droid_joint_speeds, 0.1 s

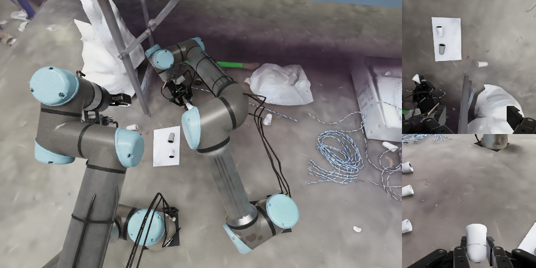R joints 111 -40 49 -60 -103 -15, 559 56 112, -49 -42 -77, -65 76 0, 29. L joints 72 -127 111 -103 -81 -14, 374 304 428, 50 1 -87, 1 100 1, 88. Camera -86 40 1007, 47 -3 -88, -11 -99 -2

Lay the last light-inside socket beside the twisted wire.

[-0.36, 0.27, -0.31, 0.00, 0.56, 0.64, 1.00, 0.00, 0.00, 0.00, 0.00, 0.00, 0.00, 0.00]
